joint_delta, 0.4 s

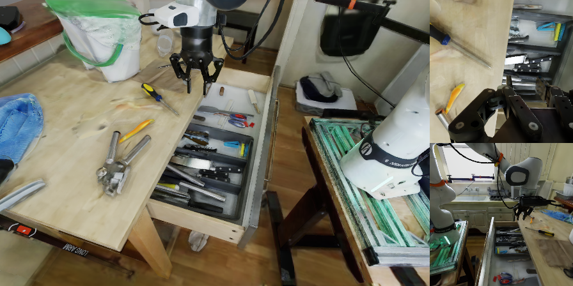R joints -36 8 21 -123 3 128 -99, 531 -130 103, -1 10 -100, -99 15 2, 42. Camera 498 367 448, -4 -66 -75, -100 -1 6

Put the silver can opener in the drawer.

R591622535646509505687501
